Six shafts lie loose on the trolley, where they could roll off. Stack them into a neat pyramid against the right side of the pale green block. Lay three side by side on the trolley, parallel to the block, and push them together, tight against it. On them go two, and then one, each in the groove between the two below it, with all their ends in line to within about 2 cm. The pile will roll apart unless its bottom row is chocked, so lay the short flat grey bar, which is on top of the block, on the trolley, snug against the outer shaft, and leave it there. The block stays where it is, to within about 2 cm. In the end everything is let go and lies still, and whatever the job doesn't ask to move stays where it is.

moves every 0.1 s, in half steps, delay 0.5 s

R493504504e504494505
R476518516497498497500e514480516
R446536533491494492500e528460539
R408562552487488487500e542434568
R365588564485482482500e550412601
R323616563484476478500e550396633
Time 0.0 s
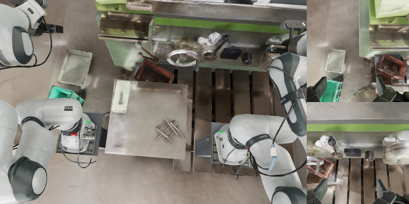C575 R631700363501590545600502493089e611646215 L392694382504588548600500492089e400646231

R282642547482468477500e540390664
R336610531485476482500e521416632
R310626506488470483500e501420649
R284644471489462485500e480428663
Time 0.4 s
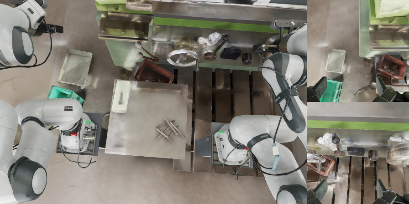C575 R621706367503591541600498498089e615641222 L392694382504588548600500492089e400646231

R328610471492468488500e479448627
R293640421488460489500e457454643
R281662368485454492500e432462651
R331626390490464495500e442474618
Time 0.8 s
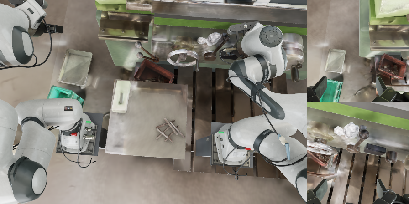C575 R592725371506594534598489514089e620629239 L392694382504588548600500492089e400646231

R324648333484458495500e419484624
R338656284478454497500e398496618
R379620327483466499500e416500589
R393628280477464499500e399510584
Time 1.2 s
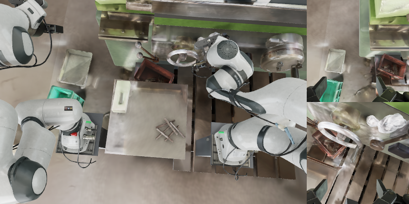C575 R562744361505595530593484534089e617622258 L392694382504588548600500492089e400646231

R422624258472462499500e392520574
R447590313479472501500e416518553
R467588294477472499500e409524545
R488576304476476497500e415526535
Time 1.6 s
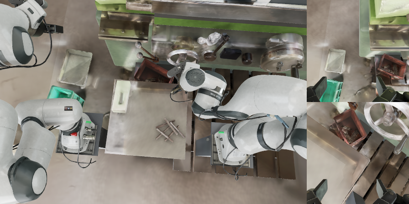C575 R538765332501597522582486556089e606619273 L392694382504588548600500492089e400646231

R499566313478478497500e420526526
R504548353482484497500e439522518
R503528413489492499500e461514511
R496512463494496502500
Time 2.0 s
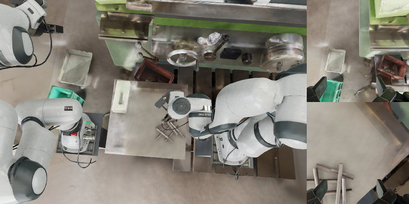C575 R529781301499599511571493570089e593621282 L392694382504588548600500492089e400646231

R491502492
R490496501
R489496504
R491496503
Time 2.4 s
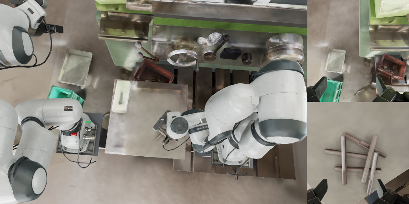C575 R530789277501600501563499577089e584624285 L392694382504588548600500492089e400646231

R491496503
R495498504
R497498505
hold
